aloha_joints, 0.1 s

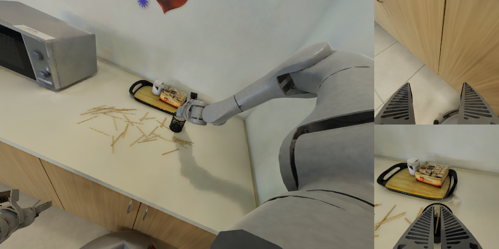R joints 72 -54 -174 -114 131 35 -38, 632 -468 138, 72 -33 -61, -41 -91 1, 13. L joints 67 1 0 -102 -1 54 -1, 455 224 -176, 53 -2 -85, -2 -100 1, 119. Base. Head -33 45. Camera 60 -10 641, 57 -54 -62, -45 -84 32
[1.166, 0.018, 0.006, -1.788, -0.013, 0.937, -0.020, 0.99, 1.254, -0.946, -3.036, -1.984, 2.279, 0.615, -0.663, 0.11, 0.000, 0.000, 0.000, -0.583, 0.786]

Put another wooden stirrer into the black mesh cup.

[1.166, 0.018, 0.006, -1.788, -0.013, 0.937, -0.020, 0.99, 1.406, -1.099, -3.044, -1.959, 2.183, 0.297, -0.594, 0.12, 0.000, 0.000, 0.000, -0.583, 0.785]
